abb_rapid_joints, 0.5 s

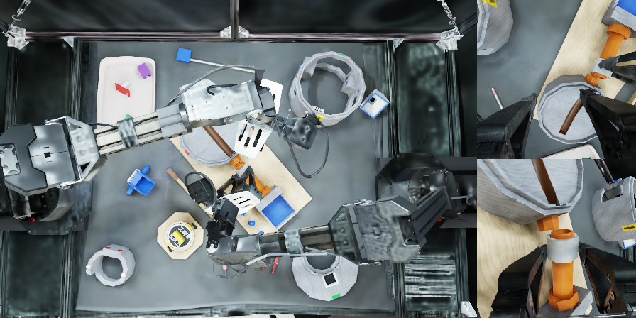R joints 13 44 -16 -46 95 74, 50 -20 59, 79 -24 -56, 28 -66 69, 37. L joints 17 33 -34 -4 81 38, 145 -53 164, -2 -17 -99, -93 37 -5, 52. Camera 7 6 846, 10 -2 -99, 0 -100 2
T_ROB_R: MoveAbsJ [12.9,43.9,-15.8,-45.6,95.4,74.1], vmax, fine, tool0;
T_ROB_R: g_MoveTo 37.4;
T_ROB_L: MoveAbsJ [16.7,32.6,-33.8,-3.8,81.0,38.2], vmax, fine, tool0;
T_ROB_L: g_MoveTo 52.4;

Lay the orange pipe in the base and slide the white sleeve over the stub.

T_ROB_R: MoveAbsJ [11.4,45.4,-18.7,-42.1,96.0,69.5], vmax, fine, tool0;
T_ROB_R: g_MoveTo 0.0;
T_ROB_L: MoveAbsJ [16.7,32.7,-33.8,-3.8,81.0,38.2], vmax, fine, tool0;
T_ROB_L: g_MoveTo 52.8;
